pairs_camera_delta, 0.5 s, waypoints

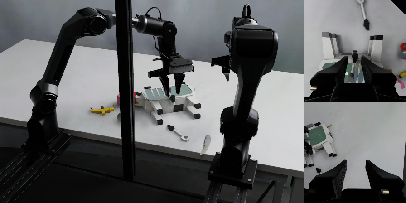R 269 -80 1285, 7 54 84, 99 7 -13, 44. L 70 -37 1398, 7 95 31, -95 16 -28, 31. Camera 740, 0 -87 -49

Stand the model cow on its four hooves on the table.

R: grip=-1 | L: position x=-10 y=-51 z=+39 rotation rx=-8.3 ry=-27.5 rz=-21.0 grip=+4
